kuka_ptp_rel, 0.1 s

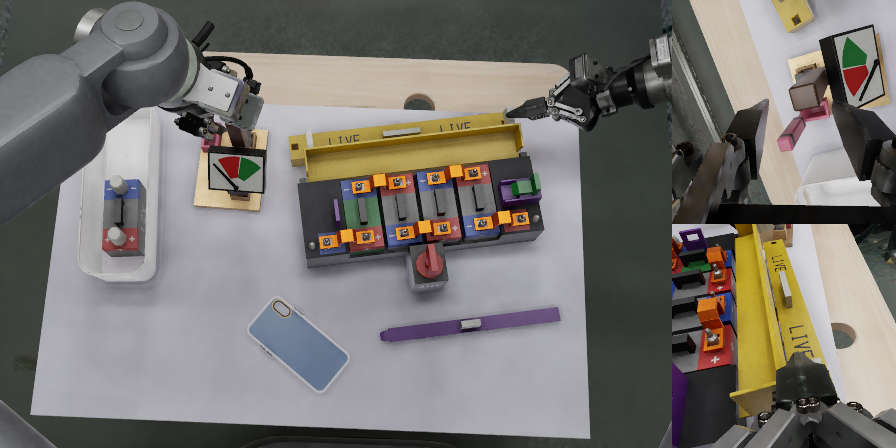R joints -164 -57 87 28 86 30 -84, 586 -190 103, -6 85 -52, 100 7 -1, 0. L joints 134 40 -98 -97 -19 18 60, 533 200 204, 22 -17 -96, -91 33 -26, 43. Camera 108 43 1230, 26 1 -97, 4 -100 0

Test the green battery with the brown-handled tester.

L: PTP_REL {A1 1.51, A2 0.89, A3 -0.71, A4 4.33, A5 -3.91, A6 -0.02, A7 2.32}
L: GRIP(43.6)
